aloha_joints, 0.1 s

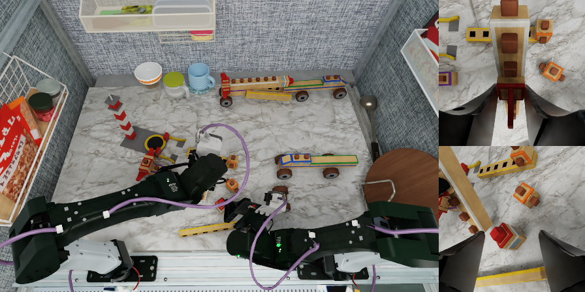R joints 86 79 26 6 67 84, 166 -38 83, 94 19 -28, -2 -80 -60, 69. L joints -61 78 54 -23 -37 -26, 248 55 147, 79 -18 -58, -28 -96 -9, 31. Camera -117 3 859, 54 1 -84, -1 -100 -2
[-1.060, 1.357, 0.937, -0.405, -0.640, -0.461, 0.37, 1.492, 1.373, 0.450, 0.098, 1.164, 1.459, 0.82]

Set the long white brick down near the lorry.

[-1.101, 1.289, 0.863, -0.187, -0.799, -0.671, 0.00, 1.441, 1.345, 0.341, 0.440, 1.208, 1.480, 0.83]
